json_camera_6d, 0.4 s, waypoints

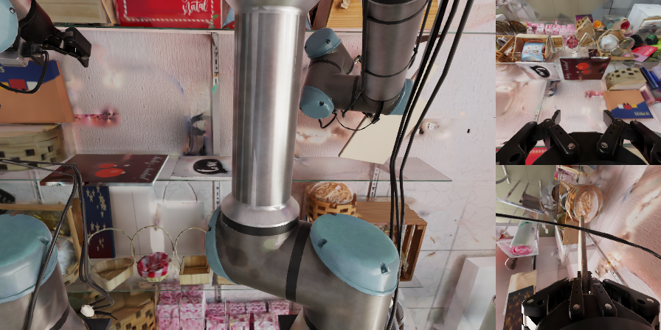R 357 -138 898, 63 44 64, -26 -65 71, 14. L -389 -218 666, -6 20 98, -100 -2 -5, 88. Camera 418, 2 -93 -38
{"right": {"position": [0.357, -0.138, 0.898], "rotation": [-0.727, 0.618, 0.298, -0.264, -0.653, 0.710], "gripper": 0.014}, "left": {"position": [-0.389, -0.218, 0.666], "rotation": [-0.006, 0.980, -0.199, -0.998, -0.017, -0.053], "gripper": 0.088}}

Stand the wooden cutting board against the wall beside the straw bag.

{"right": {"position": [0.315, -0.149, 1.031], "rotation": [-0.520, 0.779, 0.349, -0.038, -0.430, 0.902], "gripper": 0.000}, "left": {"position": [-0.389, -0.218, 0.666], "rotation": [-0.006, 0.980, -0.199, -0.998, -0.017, -0.053], "gripper": 0.088}}
